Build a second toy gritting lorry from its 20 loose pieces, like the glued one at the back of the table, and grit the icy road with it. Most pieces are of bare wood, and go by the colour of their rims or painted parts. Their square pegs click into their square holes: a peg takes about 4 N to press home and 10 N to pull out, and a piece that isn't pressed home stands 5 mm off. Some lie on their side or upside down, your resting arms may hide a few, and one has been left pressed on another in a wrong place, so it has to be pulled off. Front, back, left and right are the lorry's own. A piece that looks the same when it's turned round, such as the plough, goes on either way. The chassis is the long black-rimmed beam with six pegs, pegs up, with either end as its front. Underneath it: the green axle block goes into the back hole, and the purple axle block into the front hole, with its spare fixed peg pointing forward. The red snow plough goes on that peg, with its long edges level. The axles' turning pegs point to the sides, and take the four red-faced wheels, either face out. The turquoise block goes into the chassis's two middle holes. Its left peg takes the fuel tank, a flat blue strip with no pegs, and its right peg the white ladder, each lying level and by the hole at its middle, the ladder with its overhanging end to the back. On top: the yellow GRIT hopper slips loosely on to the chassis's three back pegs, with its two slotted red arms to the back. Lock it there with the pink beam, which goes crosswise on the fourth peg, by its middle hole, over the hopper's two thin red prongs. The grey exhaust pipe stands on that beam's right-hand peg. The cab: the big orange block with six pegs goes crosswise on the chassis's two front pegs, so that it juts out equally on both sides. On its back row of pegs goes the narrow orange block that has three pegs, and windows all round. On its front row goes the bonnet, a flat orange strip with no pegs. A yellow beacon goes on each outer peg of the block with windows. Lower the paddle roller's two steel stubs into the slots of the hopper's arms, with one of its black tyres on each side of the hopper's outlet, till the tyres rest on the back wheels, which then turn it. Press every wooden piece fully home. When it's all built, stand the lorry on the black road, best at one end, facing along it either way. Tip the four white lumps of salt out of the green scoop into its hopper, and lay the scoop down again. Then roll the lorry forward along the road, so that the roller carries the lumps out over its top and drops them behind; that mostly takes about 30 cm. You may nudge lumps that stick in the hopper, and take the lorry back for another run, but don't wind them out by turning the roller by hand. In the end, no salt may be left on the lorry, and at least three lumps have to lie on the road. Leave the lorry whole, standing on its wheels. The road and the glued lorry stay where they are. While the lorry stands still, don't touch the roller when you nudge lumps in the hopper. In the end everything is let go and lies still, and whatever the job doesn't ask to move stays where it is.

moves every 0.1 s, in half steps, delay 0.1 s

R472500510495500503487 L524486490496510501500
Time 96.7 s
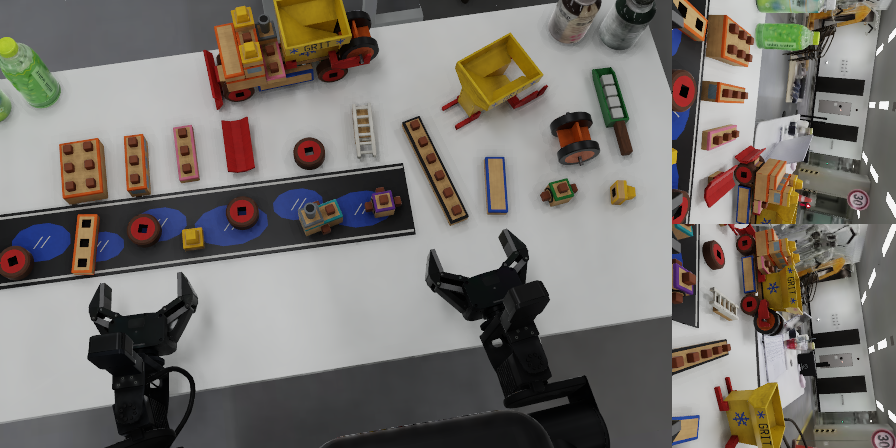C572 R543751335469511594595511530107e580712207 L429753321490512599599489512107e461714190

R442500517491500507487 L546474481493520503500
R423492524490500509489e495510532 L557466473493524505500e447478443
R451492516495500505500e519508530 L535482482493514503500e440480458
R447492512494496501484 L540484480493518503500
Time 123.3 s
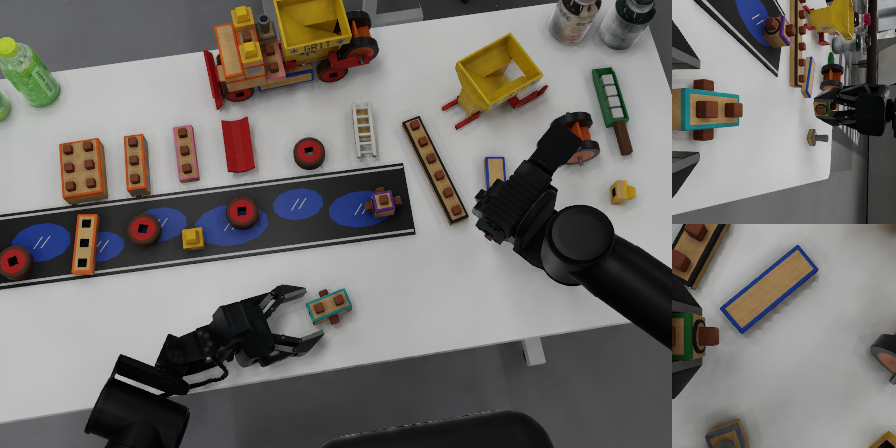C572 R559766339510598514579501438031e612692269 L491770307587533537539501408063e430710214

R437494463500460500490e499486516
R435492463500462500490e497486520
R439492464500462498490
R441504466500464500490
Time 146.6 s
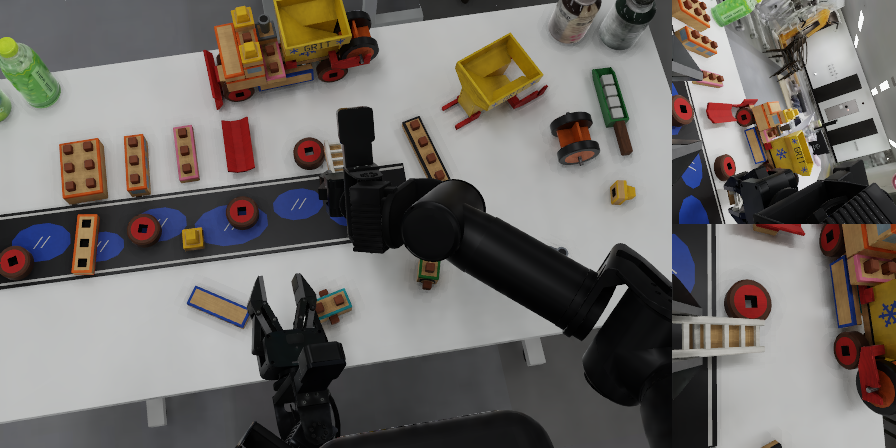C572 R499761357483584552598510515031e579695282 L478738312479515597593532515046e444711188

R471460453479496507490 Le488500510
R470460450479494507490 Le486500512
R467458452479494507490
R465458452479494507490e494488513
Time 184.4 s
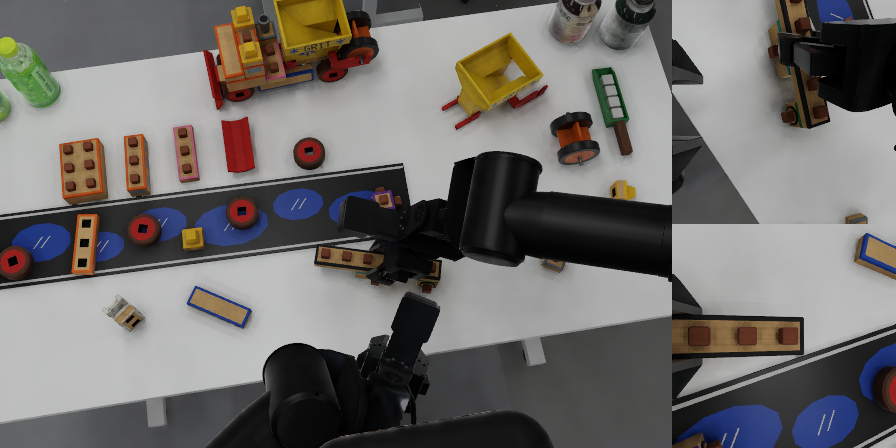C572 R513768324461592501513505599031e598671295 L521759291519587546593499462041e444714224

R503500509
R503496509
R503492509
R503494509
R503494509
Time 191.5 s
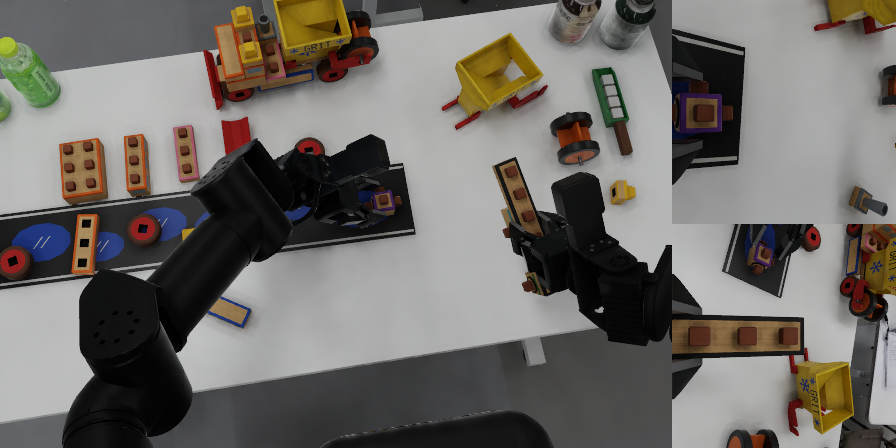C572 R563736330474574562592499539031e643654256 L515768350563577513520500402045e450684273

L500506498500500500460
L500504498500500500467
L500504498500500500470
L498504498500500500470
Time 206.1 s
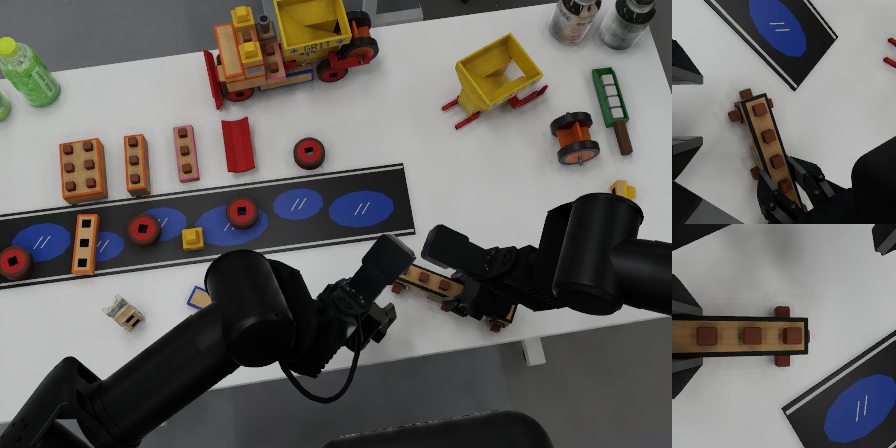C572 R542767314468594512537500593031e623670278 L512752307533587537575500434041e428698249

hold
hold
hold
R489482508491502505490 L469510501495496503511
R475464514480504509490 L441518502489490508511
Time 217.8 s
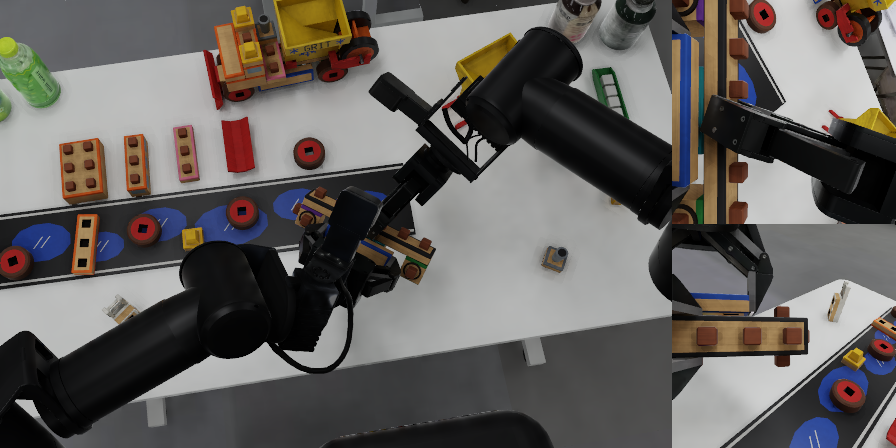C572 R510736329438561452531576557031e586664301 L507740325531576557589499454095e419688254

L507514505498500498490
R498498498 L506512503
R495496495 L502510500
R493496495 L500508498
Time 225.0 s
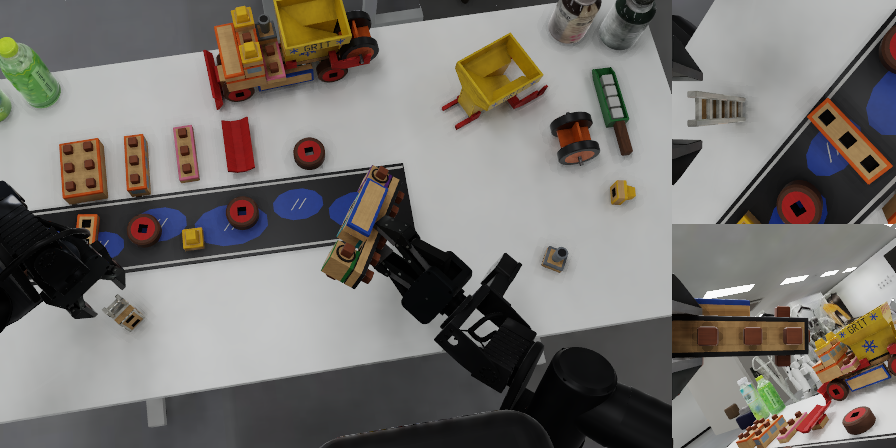C572 R510722324428496569461584463031e620699239 L418748307513599489567500574046e395669236

hold
L501516496
L501530494498498500500
L506536491
L505530493
L505518495
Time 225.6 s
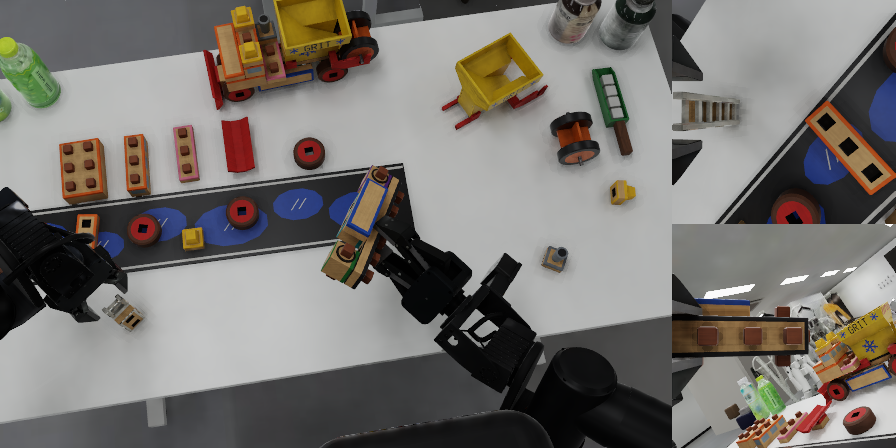C572 R510722324428496569461584463031e620699239 L417754307512599488566500575046e396671237

L505514497
L505516497
L505518495
L505518495
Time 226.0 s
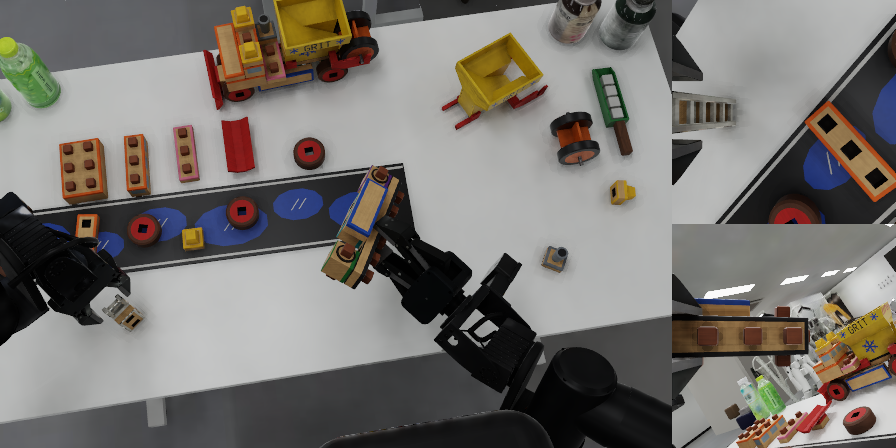C572 R510722324428496569461584463031e620699239 L418756306512599488566500575046e396672237

L505516497
L505512497e499494506
L505510497e499494506
L500502500500500500460
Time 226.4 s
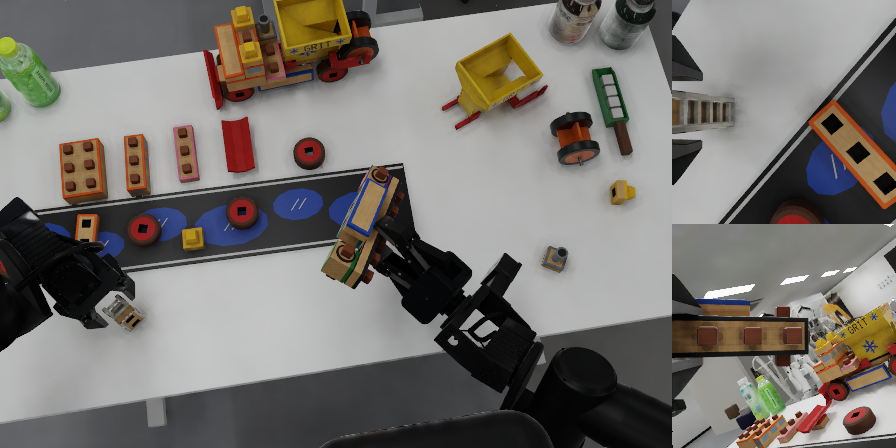C572 R510722324428496569461584463031e620699239 L418759306513598488567500575046e397672237

L500500502500500500460
L500500500500500500467
L502500500500500500470
L504500501500500500470
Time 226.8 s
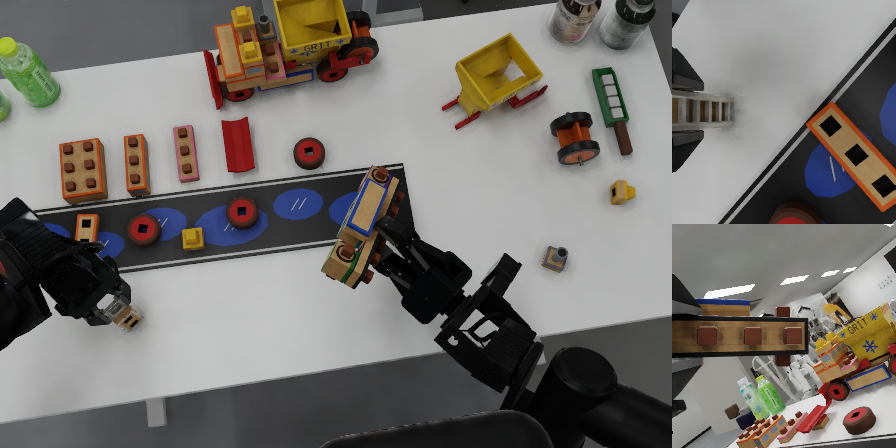C572 R510722324428496569461584463031e620699239 L418759306513598488566501575031e397672238

L502500500500500500470
hold
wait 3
R502502500497506504490 L530490505502490490490
R502506500495512505490 L559480512503480482490
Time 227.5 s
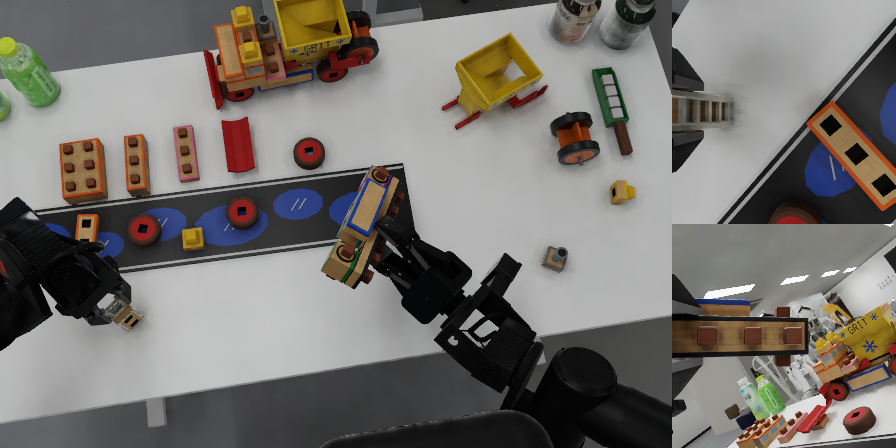C572 R511722324429496570460584464031e619700238 L421758306516598489564499577031e397672237

R500508498495510503490 L551484510502484486490
R500506498497510504490 L549484510502484486490
R502508498497512506490 L559480514503478482490
R499508496495510505490 L549482510502484486490
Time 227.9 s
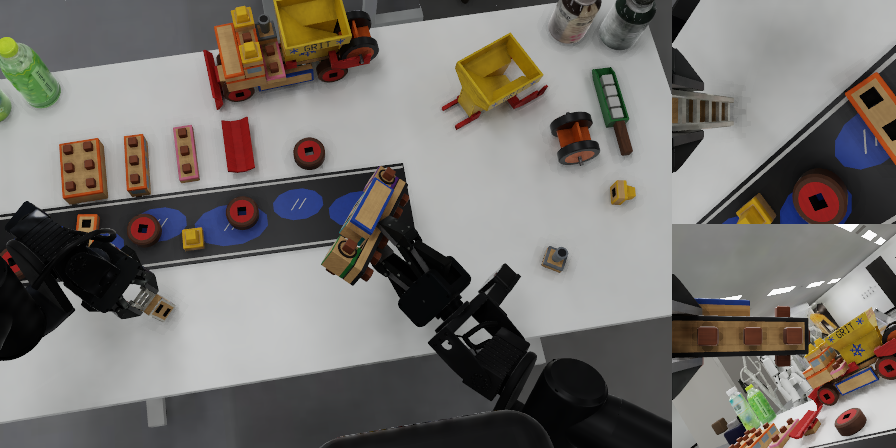C572 R511723325434495575455582465031e617701236 L431755309527596493554491584031e396672236

R501508496495510503490 L551482510502484486490
R501506496495512505490 L561478514503478482490e507524483
R499508496495510505490 L551482510502484486490e509528483
R499508496495510505490 L556484507501484484490
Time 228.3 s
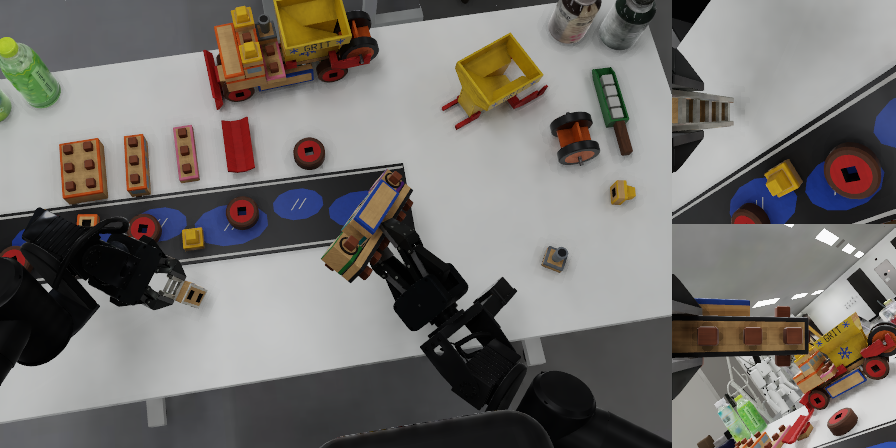C572 R512724324441495580449580467031e614704233 L442751312537593499541485590031e397675234

R500510498495512505490 L563480512501478482490
R499508496497510504490 L551482510502482486490
R499508496497510504490 L553482509502484486490e517540481
R501512496495512505490 L561478514503480482490e526552478
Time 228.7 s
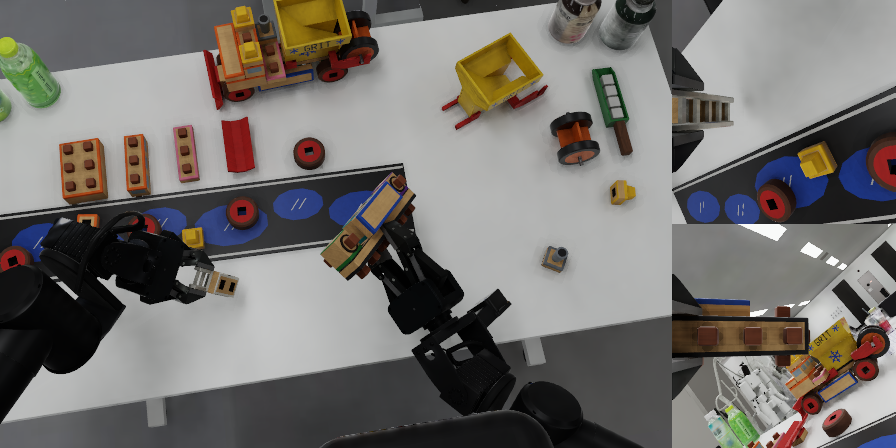C572 R512725324448495585444577471031e610706230 L453746314547588506525480595031e399679231

R501510496495510503490 L557484509503482482490
R501512496495510503490 L553484509503482484490
R500510498495512505490 L561478514503478482490
R498510498495510505490 L553482509503484484490e539554482
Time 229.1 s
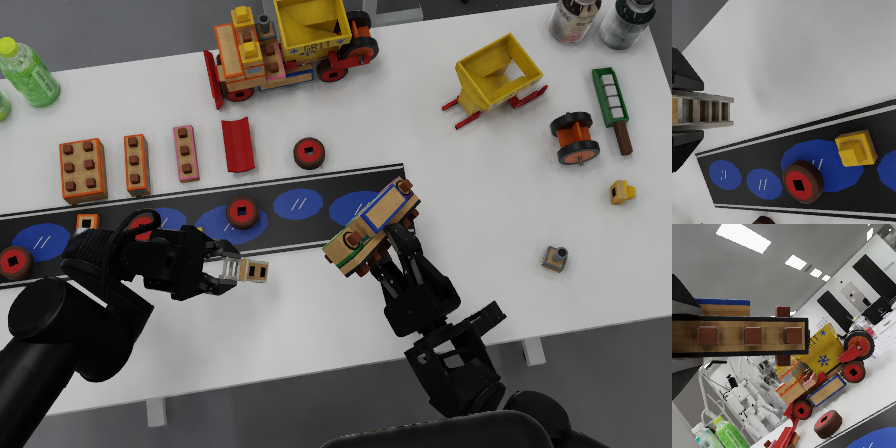C572 R513726324456495589439574474031e607708227 L466742317556581516508476597031e404687229

R499510496495510503490 L553482509502484486490e552566478
R501512496495512503490 L565480513501476480490
R499510496495508503490 L555480509503482482490
R499510496495510505490 L553482511503484484490e557550485
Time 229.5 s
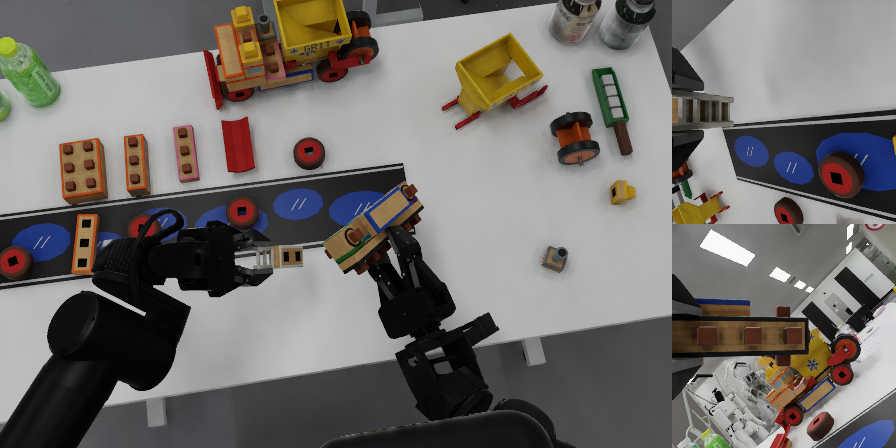C572 R513727324462496592435572476031e602710224 L477739319562574525493474596031e413697226

R502510498495512505490e470510475 L560482516501478482490e576562482
R500510498495510503490 L560484508501482482490
R502510498495510503490 L549498508502484486490
R502508498495510503490 L545508511502482486490e566538482
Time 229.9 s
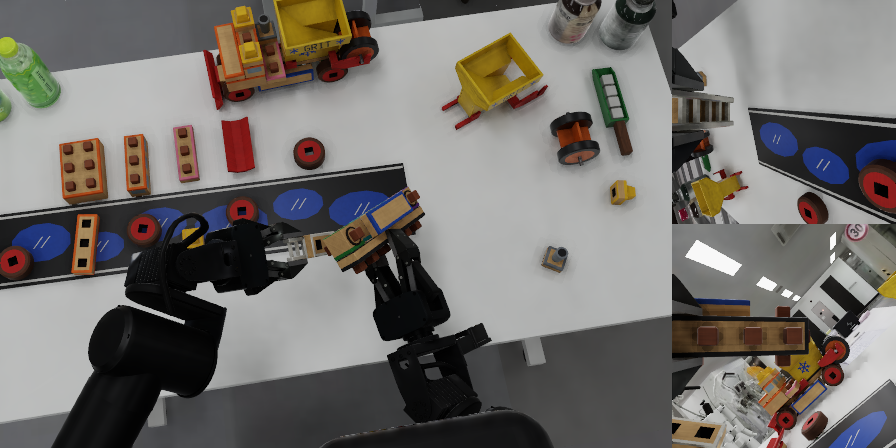C572 R514728324470497595431569480031e598711220 L487736323565567535478474594031e424706223

R500508498495508503490 L547510508500486486490e570540479
R502508498497506504490 L536510504498488488490
R502508500498508502490 L523504506499492494490
R500508500498508502490 L520500503501496496490
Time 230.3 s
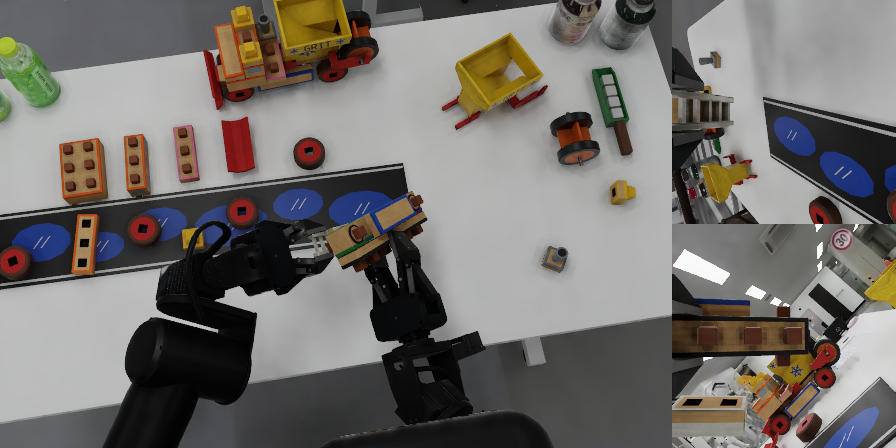C572 R514729324474498597429568482031e595712219 L495737324567563540469475592031e432711221

R498506498497506504490 L520496503
R500506498e499502508 L516496503500496498490e520508499
R500506498498504502490e502502511 L513496504e520508499
L514496502
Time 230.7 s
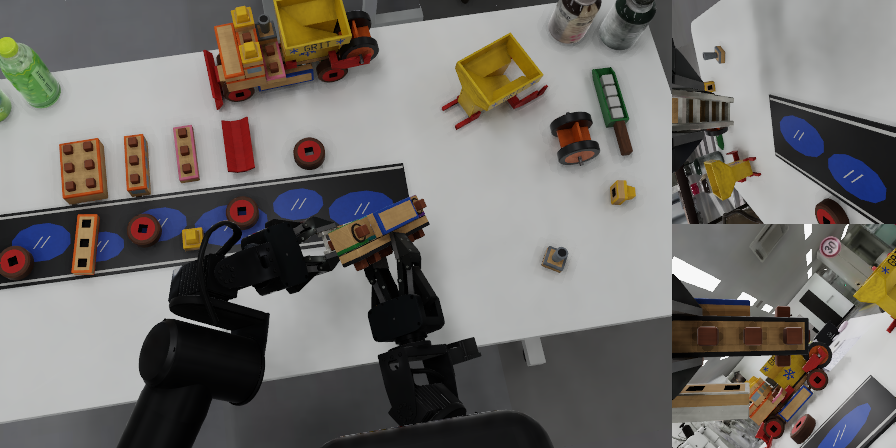C572 R515730324479499598426566485031e593712218 L499736325567561542466475591031e436712221

R494500499498502500490 L510498502500498498490
R498506500497508504490 L508496501
R498506498497514508490 L506494501
R498508498495508503490 L504498501
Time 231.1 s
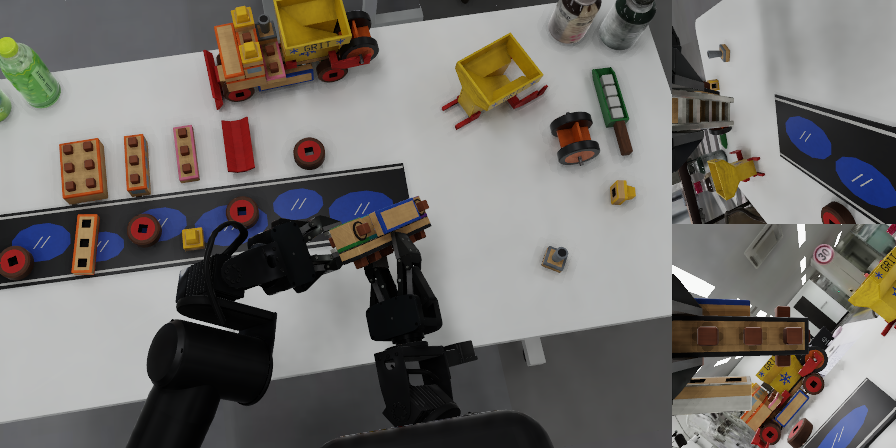C572 R515730324485500599424564489031e591713219 L500736325568560542465476591031e438713221

R498506500e499502506
Re505500509
hold
hold
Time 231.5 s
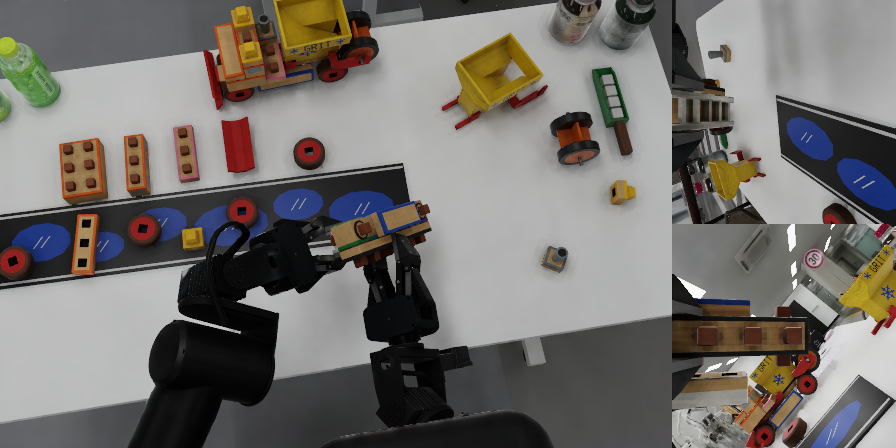C572 R515731324486501599424564488031e590713219 L500736325568560542465476591031e438713222

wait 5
L504498503
L508498503498502500490
L508496501
L506496501
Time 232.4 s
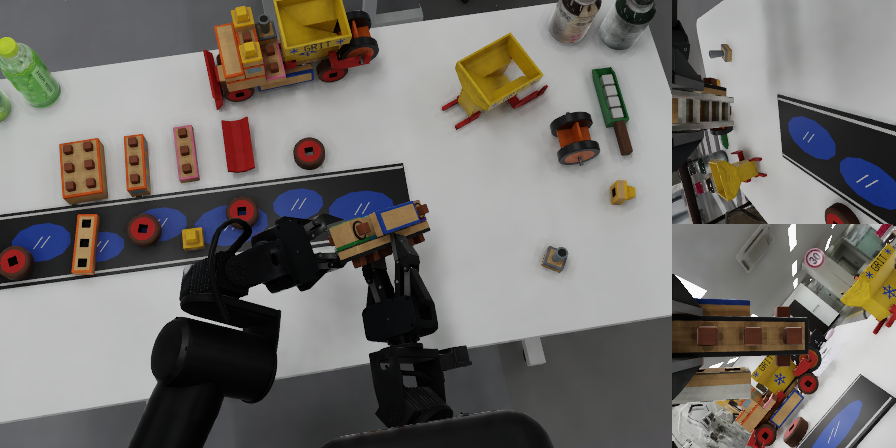C572 R515731324486501599424564488031e590713219 L501735325568561542466476591031e438713222

L506496501
L506494501
L504494501
L502492502
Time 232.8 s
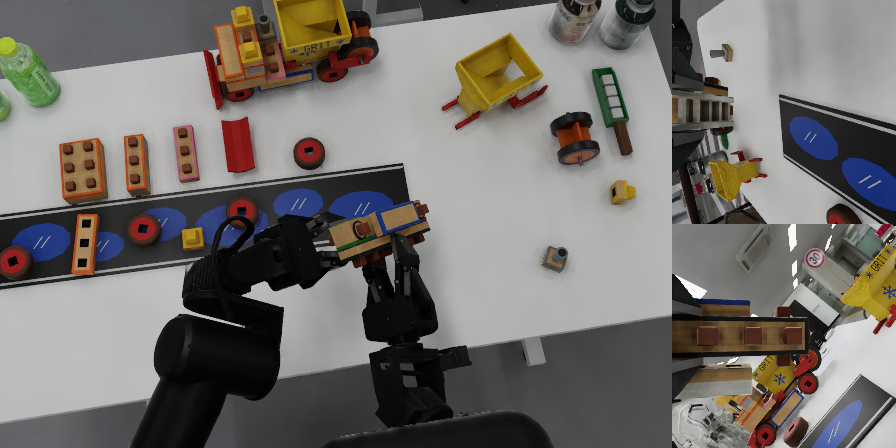C572 R515731324486501599424564488031e590713219 L502735326568561541466476591031e439713224

L504496501e491496507
L508498501e491496505
L507498497
L505496493
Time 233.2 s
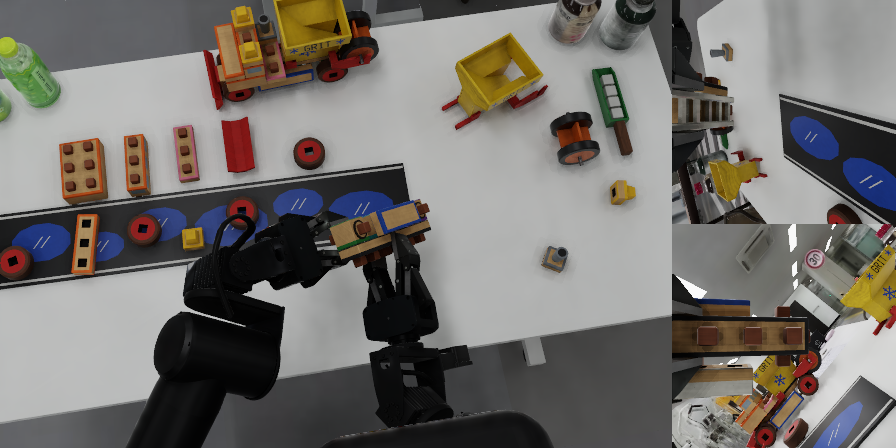C572 R515731324486501599424564489031e590713219 L502735326568561541466476591031e438712224

L503494492
L503492494
L504492499
L506494501
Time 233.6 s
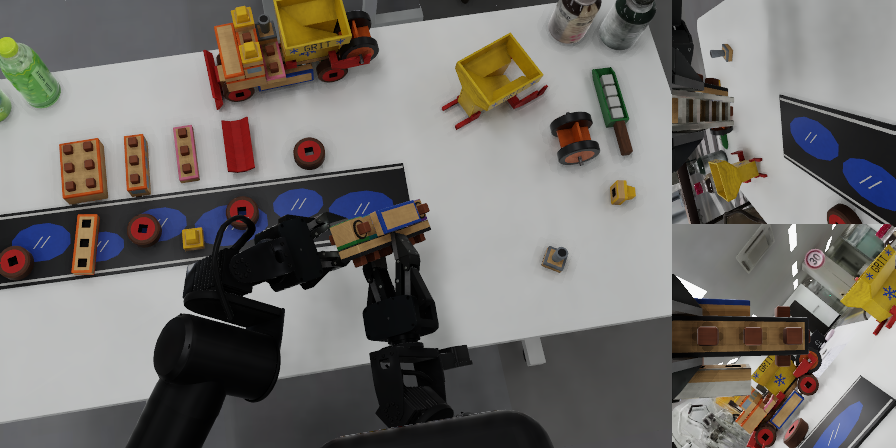C572 R515731324486501599424564488031e590713219 L502734325567561541466476591031e438712224

L506496501
L506496501
L506496501
L506494501
L506494501
L506494501
L506494501
L504496501
L504496501
L504496501
L504494501
L504494501
L504496501
L504496499
L504496499
L502496498
L503496496
L503496496
hold
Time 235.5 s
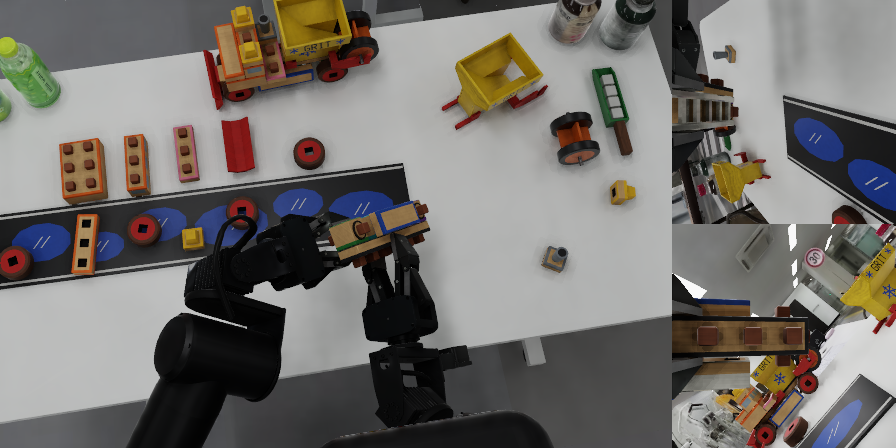C572 R515731324485501599424564488031e590713219 L503734325568561541466476591031e438712224

hold
L501500496
L500500498
L502498498
hold
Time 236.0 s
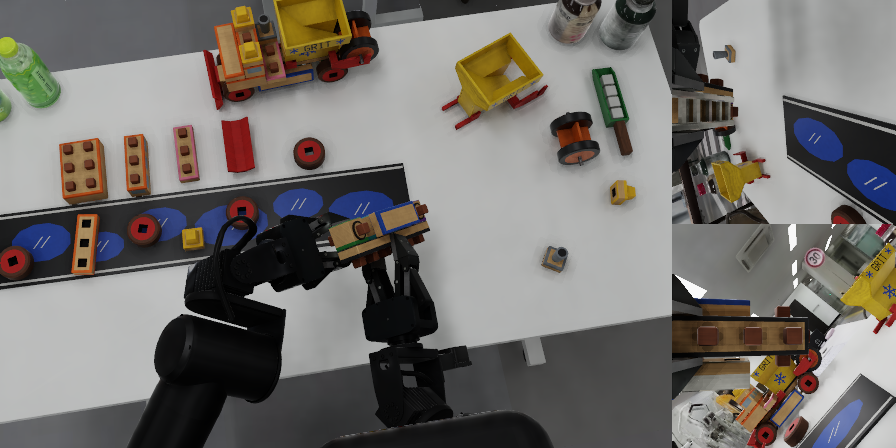C572 R515731324485501599424564488031e590713219 L503734325568561541466476591031e438712224

hold
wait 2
L506498501
L508494501
L514488502
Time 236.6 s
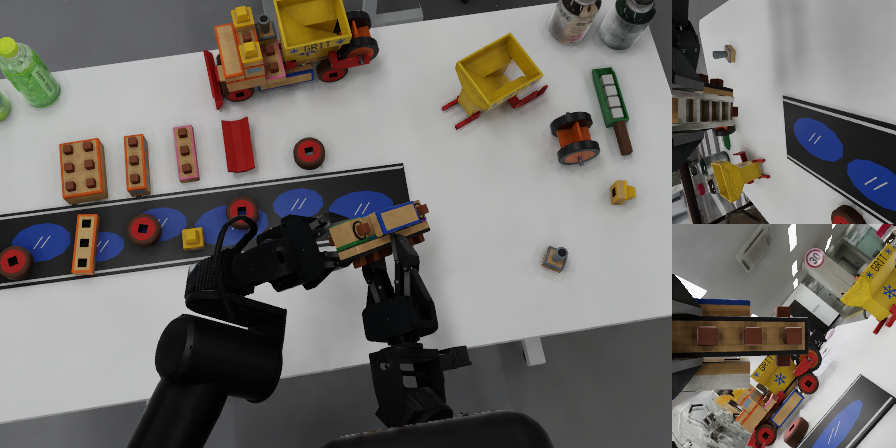C572 R515731324486501599424564488031e590713219 L503733325568561541466476591031e438712224

L517484505
L519482505502502498490
L517480505
R496504497 L516484503
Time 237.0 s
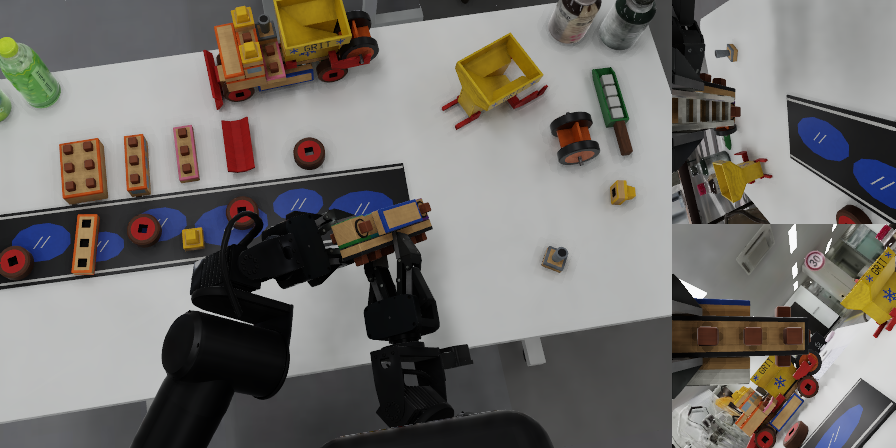C572 R516730324487500599424564490031e590713219 L505732326567562541466477591031e439712226

R495504495 L514486502
R493506495 L506494499
R493508495 L503498496
R493508495 L499504496
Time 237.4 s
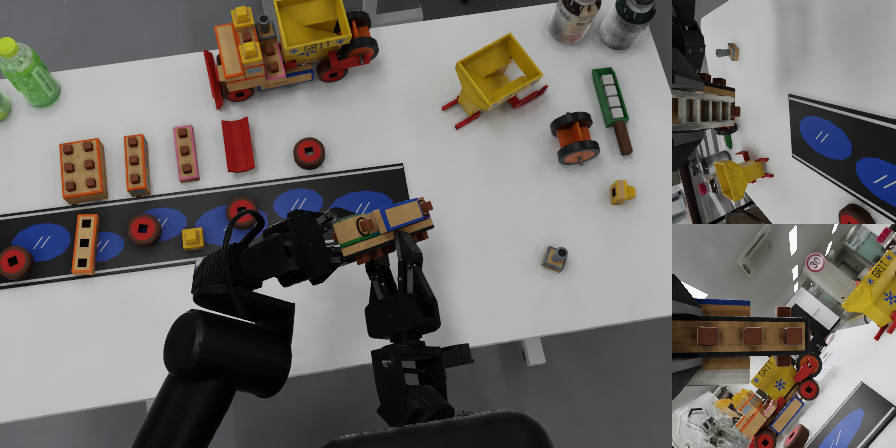C572 R516730324487500599424564490031e590713219 L505731326567561542466476591031e439712226

R495508495 L495506495
R495508495 L493510495
R498506498 L493512495498500500490
L492510497
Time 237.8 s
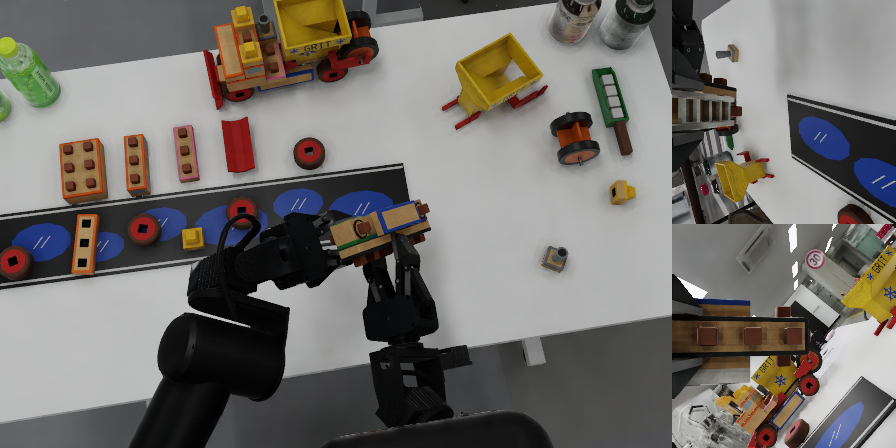C572 R515731324486501599424564488031e590713219 L504733325568561541466476591031e438712225

L494506499
L496504499
L496504499
L496504499
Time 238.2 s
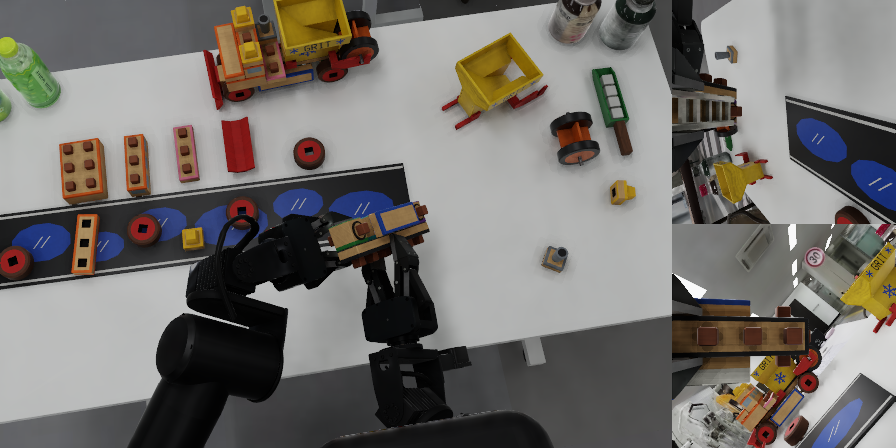C572 R515731323485501599424564488031e590713219 L504733325568560541466476591031e438712224

L496504499
L498504500
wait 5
L498500500500500500514
L500500500500500500511
L496496499500500500509
L494492497
R495500491506494491490e521498520 L474474488
